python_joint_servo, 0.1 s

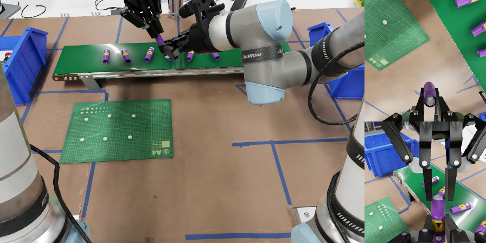R joints 103 -73 130 -200 -53 -25, 494 38 203, 49 71 -50, 82 -57 0, 18. L joints -97 -107 -87 -91 63 -58, 509 58 238, -28 -41 -87, 82 -57 0, 19. Camera -131 18 631, 65 -2 -76, -5 -100 -1
right.servo_j([1.796, -1.273, 2.272, -3.495, -0.932, -0.429])
right.gripper.move(0.018)
left.servo_j([-1.689, -1.869, -1.513, -1.591, 1.108, -1.019])
left.gripper.move(0.019)

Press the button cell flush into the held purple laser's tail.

right.gripper.move(0.000)
left.servo_j([-1.680, -1.868, -1.501, -1.607, 1.111, -1.010])
left.gripper.move(0.025)
